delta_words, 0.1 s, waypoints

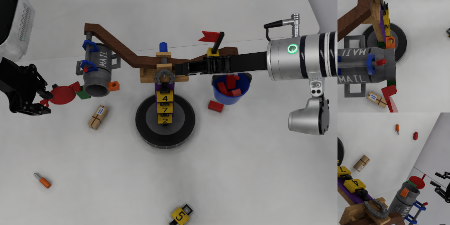R 32 438 309, -84 48 23, -53 -70 -47, 27. L -233 524 297, 29 96 4, 0 4 -100, 25. Camera 799, 0 89 46, 100 0 0

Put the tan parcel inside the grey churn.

R right 0 tipright 1 close 1 L right 4 down 19 near 14 tipnear 2 ccw 13 tipright 1 open 14
